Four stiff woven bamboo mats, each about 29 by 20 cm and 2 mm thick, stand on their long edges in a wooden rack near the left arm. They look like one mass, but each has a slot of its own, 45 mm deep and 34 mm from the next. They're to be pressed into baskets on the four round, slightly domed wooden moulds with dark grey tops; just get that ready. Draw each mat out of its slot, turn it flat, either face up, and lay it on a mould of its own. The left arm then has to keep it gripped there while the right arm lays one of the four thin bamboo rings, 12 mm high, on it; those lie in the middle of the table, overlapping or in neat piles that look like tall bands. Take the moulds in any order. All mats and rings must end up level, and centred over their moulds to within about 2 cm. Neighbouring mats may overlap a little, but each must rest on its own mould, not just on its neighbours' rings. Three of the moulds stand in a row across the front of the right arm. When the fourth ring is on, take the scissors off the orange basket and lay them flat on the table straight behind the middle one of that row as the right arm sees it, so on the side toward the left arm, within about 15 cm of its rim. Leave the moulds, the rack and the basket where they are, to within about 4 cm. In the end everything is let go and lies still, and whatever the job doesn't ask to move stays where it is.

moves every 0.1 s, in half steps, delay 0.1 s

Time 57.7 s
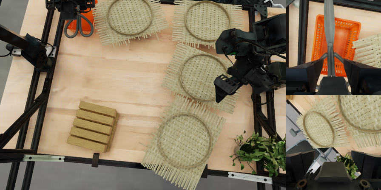C575 R565656287480582446573549547079 L434685386502599515600497506040

L496504514
L499500506
hold
hold
hold
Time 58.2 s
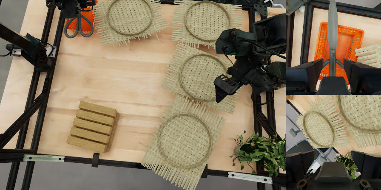C575 R565656287480582446573549547079 L433686389499598518600499508040

L500512502
L500526502
L500538500
L500542502
L498532502
L498522500
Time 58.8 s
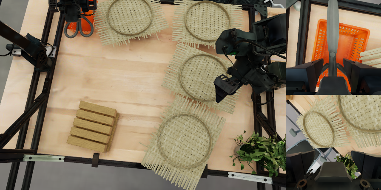C575 R565656287480582446573549547079 L433693389499598518600499508040

L500510500498500500460
L500504500498500500460
L502500500500502500473
L500500500500502500485
L500500498500500500485
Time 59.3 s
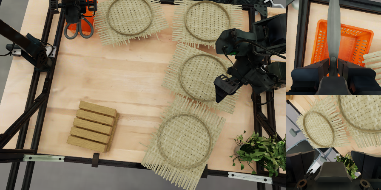C575 R565656287480582446573549547079 L433695389499598518600500508016

L500500498500500500485
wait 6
L498486500
L494474499
L494452499
L497440495
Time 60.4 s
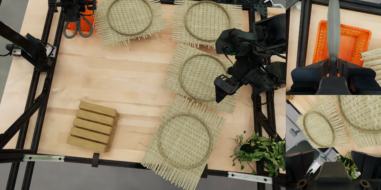C575 R565656287480582446573549547079 L432691389499598518600500508016

L527434479502516500490
L557436465504532501490
L589448454512542504490
L610458451518546502490
L625470444522542501490
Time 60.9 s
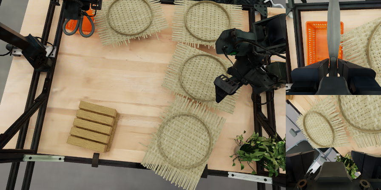C575 R565656287480582446573549547079 L445677382502597522599502485016

L627478445522536501490
L624490432520530501490
L622496424516526498490
L612508406510524499490
L603514397504520501490
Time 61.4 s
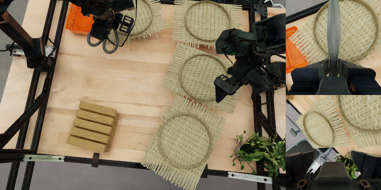C575 R565656287480582446573549547079 L473674367508593536591507459016

L590524385498518502490
L579530380492514503490
L571540377485508504490
L566548376479504505490
L560554387477500503490
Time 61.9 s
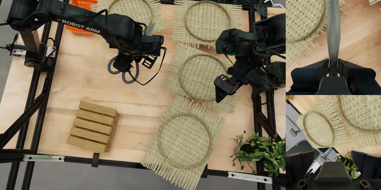C575 R565656287480582446573549547079 L495682339511594531584508447016

L558556401476494501490
L547552434482492498490
L538548457486492496490
L521542479489496492490
L511534491489498488490
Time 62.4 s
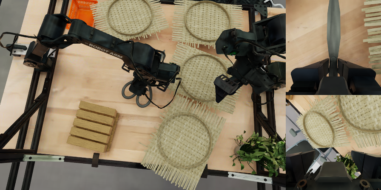C575 R565656287480582446573549547079 L508697318510598516587499450016

L504536499492500487490
L504536501492500483490
L502528498494500487490
L502518498495500491490
L504504499497500495518
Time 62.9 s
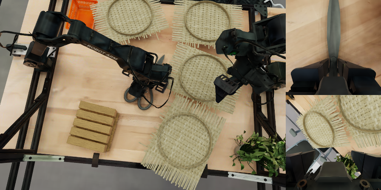C575 R565656287480582446573549547079 L508706317520597509586487451016

L502500500498500498518
L502496498498500498516
hold
hold
hold
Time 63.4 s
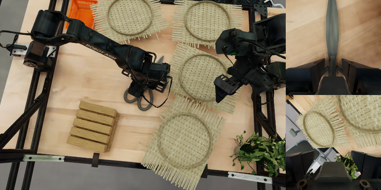C575 R565656287480582446573549547079 L509706317522597508586485452033

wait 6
L500486500
L500470502
L498436500
L496410501
L488394502500500500540
L477394505500500500540
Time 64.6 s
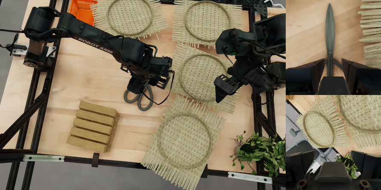C575 R565656287480582446573549547079 L508692317522597508586485452039

L458400508500500500534
L444408508500500500515
L436428509500500500505
L436444509
L453468508
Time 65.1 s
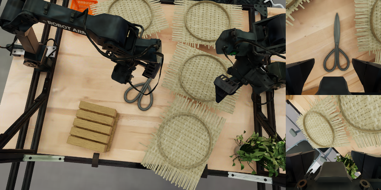C575 R565656287480582446573549547079 L497670319522597508586485451079

L469482506
L488494502
L496496501
hold
hold
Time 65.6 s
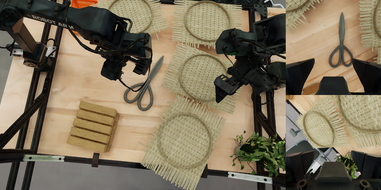C575 R565656287480582446573549547079 L491666320522597508586485451079

hold
hold
hold
hold
hold
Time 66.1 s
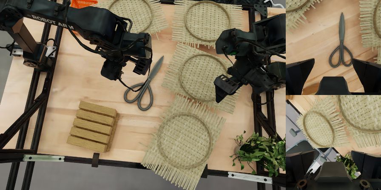C575 R565656287480582446573549547079 L491666320522597508586485451079

hold
hold
hold
hold
hold
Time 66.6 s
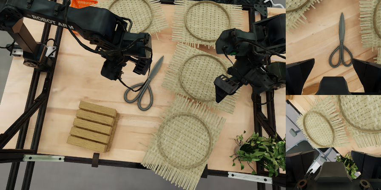C575 R565656287480582446573549547079 L491666320522597508586485451079

done
